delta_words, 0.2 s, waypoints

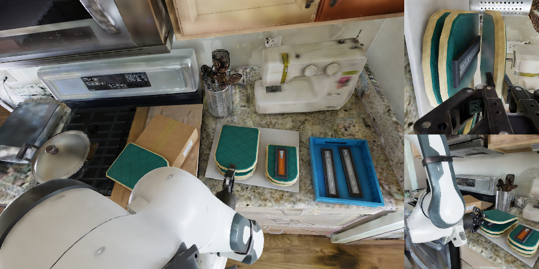R -1 742 319, 25 21 95, 6 -98 20, 15. Camera 847, -13 83 54, 99 15 0

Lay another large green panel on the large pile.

R right 2 down 6 away 6 tipright 1 open 14
